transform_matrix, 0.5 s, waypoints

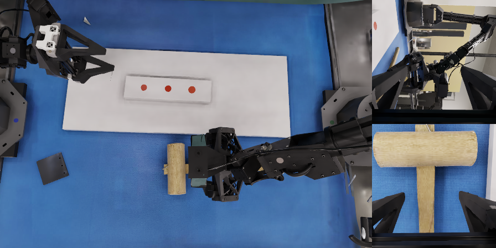R -106 -65 43, 0 47 -88, 100 3 2, 66. L 93 149 173, -4 -100 -1, 1 -1 100, 66. Camera -138 -2 666, 20 -3 -98, 1 -100 4
right matrix: -0.036 0.999 0.002 -0.106 0.883 0.031 0.468 -0.065 0.468 0.018 -0.884 0.043; gripper: 0.066
left matrix: 0.999 0.013 -0.042 0.093 -0.042 -0.007 -0.999 0.149 -0.013 1.000 -0.006 0.173; gripper: 0.066

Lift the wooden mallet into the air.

right matrix: -0.045 0.999 -0.017 -0.119 0.865 0.047 0.500 -0.056 0.500 0.007 -0.866 0.034; gripper: 0.060
left matrix: 0.999 -0.001 -0.035 0.095 -0.035 0.002 -0.999 0.149 0.001 1.000 0.002 0.176
